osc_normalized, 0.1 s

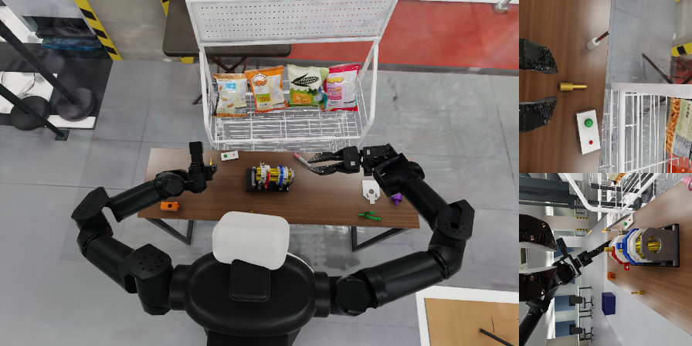R 430 -183 279, -5 94 -34, -100 -6 0, 21. L 484 226 73, 50 2 -87, 6 -100 1, 30. Camera 4 -26 1327, 35 2 -94, 5 -100 -1

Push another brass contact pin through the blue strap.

[0.000, 0.000, 0.000, 0.000, 0.000, 0.000, 0.57, -0.002, 0.001, 0.003, 0.000, 0.000, 0.000, 0.40]
